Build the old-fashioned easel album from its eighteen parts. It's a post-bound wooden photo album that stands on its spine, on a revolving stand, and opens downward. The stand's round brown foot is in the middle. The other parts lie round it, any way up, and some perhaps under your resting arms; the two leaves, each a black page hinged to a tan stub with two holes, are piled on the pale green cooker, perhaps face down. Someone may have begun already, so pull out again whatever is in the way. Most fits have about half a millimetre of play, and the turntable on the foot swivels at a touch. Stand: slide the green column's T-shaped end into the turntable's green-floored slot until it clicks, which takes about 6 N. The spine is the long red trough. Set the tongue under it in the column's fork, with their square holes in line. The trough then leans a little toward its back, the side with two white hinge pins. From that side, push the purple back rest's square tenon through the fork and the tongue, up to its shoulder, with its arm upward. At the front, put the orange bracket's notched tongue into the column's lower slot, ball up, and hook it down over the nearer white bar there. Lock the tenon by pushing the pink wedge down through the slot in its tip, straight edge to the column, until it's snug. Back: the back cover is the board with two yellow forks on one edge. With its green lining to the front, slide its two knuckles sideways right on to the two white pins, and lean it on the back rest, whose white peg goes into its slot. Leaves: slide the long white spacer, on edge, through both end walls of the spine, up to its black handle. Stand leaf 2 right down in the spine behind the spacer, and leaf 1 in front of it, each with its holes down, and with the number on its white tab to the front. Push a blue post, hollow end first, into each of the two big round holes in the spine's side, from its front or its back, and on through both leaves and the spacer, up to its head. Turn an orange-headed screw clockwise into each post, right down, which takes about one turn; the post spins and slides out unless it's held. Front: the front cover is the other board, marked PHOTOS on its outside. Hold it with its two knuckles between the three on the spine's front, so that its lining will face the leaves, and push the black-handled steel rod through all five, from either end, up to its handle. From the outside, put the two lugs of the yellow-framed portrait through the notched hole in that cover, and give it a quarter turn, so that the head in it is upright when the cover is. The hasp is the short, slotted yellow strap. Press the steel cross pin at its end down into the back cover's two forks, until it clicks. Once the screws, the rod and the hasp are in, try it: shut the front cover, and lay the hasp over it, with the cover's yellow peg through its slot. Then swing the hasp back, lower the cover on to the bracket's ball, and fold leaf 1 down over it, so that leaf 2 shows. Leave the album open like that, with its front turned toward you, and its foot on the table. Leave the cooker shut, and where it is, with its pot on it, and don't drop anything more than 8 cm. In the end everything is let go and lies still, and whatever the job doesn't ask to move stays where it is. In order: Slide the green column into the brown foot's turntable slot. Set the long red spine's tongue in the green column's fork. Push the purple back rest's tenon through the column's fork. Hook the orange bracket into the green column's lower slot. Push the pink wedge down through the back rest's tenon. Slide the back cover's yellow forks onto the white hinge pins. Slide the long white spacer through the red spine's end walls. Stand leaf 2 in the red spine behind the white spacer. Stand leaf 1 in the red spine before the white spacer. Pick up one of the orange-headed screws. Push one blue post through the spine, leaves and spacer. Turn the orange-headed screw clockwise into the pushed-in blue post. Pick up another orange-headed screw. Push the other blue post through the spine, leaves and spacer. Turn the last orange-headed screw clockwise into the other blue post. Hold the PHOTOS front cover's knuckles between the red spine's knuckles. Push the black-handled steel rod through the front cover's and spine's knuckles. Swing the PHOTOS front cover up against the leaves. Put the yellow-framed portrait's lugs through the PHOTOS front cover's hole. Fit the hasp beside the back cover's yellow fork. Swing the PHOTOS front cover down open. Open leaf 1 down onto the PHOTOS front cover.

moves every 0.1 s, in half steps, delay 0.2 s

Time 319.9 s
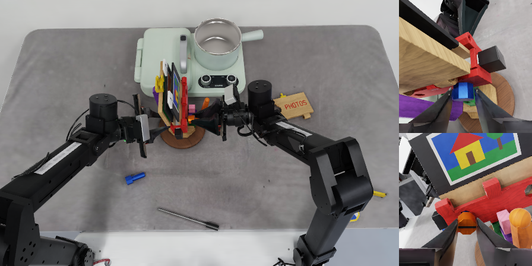C565 R495681342402518499508554584022 L479683343582543538508556418024

R495506491380512499490
R495506491380512499490
R495506491380512499490
R495504491380514499490
R495504491380514499490
